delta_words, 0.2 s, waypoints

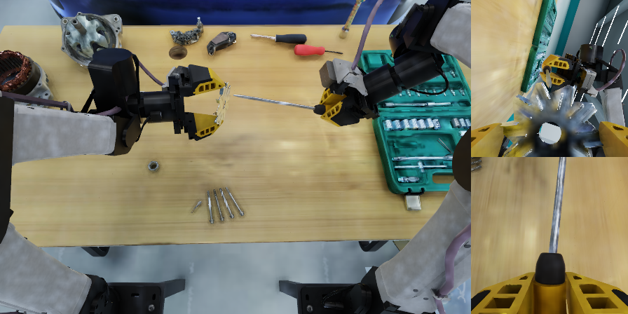R 193 456 303, -66 75 -2, -2 1 100, 22. L -31 420 294, 97 14 18, 8 -94 33, 76. Camera 550, 1 92 40, 100 -1 0

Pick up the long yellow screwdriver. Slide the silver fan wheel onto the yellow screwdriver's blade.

R up 4 away 2 tipaway 1 close 22 L right 10 down 10 away 30 tipaway 4 ccw 11 tipleft 6 close 14
